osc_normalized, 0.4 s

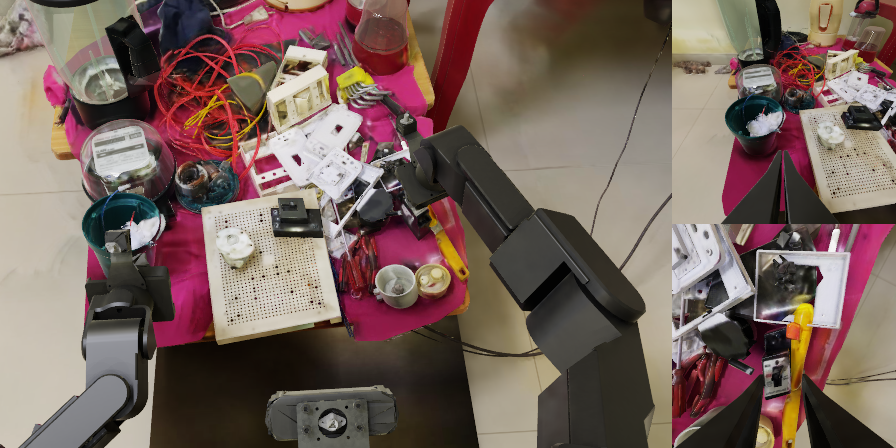R 630 -172 78, 25 11 -96, 41 -91 0, 35. L 454 237 202, 91 0 -41, 0 -100 0, 2. Camera -110 10 1094, 56 -3 -83, -6 -100 0

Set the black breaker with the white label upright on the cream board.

[0.013, 0.010, -0.066, 0.000, 0.000, 0.000, 0.28, 0.000, 0.000, 0.000, 0.000, 0.000, 0.000, 0.95]
